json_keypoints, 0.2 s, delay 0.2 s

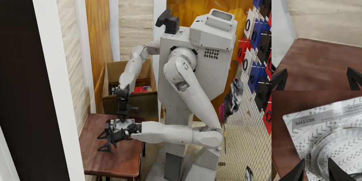R 322 207 46, 0 0 -100, -20 98 1, 35. L 339 494 89, 82 44 -36, 48 -88 0, 89. Camera -284 1474 1233, 31 -76 -56, -93 -38 0
{"right": {"points": [322.2, 206.0, 165.7, 327.2, 179.8, 45.5, 316.3, 233.3, 45.8]}, "left": {"points": [241.1, 440.5, 132.5, 365.2, 445.8, 88.5, 313.3, 541.8, 89.0]}}

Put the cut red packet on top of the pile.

{"right": {"points": [321.3, 200.5, 225.6, 327.2, 169.2, 105.7, 314.8, 230.7, 105.5]}, "left": {"points": [241.0, 440.7, 132.6, 365.1, 446.0, 88.5, 313.2, 542.0, 89.0]}}
